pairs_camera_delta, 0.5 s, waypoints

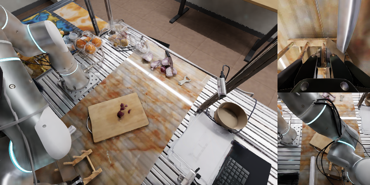R -274 418 573, 0 46 89, -81 52 -27, 10. Camera 790, 0 -46 -89

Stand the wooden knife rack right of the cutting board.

position x=-1 y=+3 z=+7 rotation rx=+0.0 ry=-0.1 rz=+0.0 grip=-10
